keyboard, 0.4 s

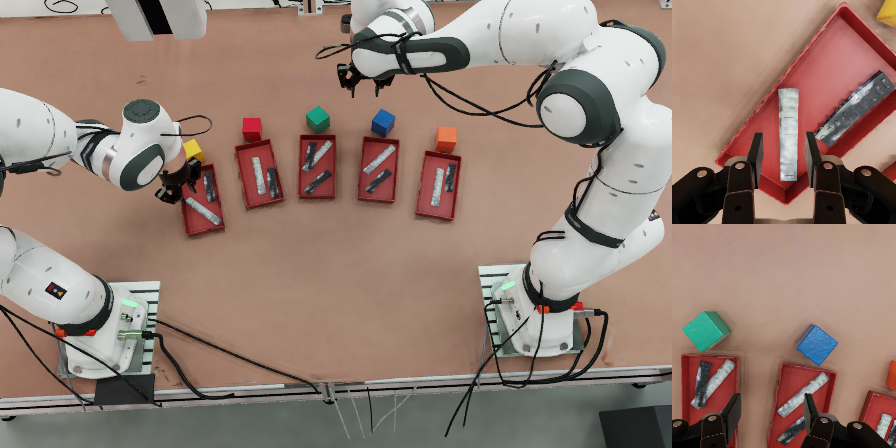R 69 1014 804, 0 100 0, 100 0 4, 57. L -391 1144 582, -2 100 -2, 60 3 80, 36. Camera 1214, 0 92 40, 100 0 0

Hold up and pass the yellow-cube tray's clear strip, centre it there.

L> d1 r1
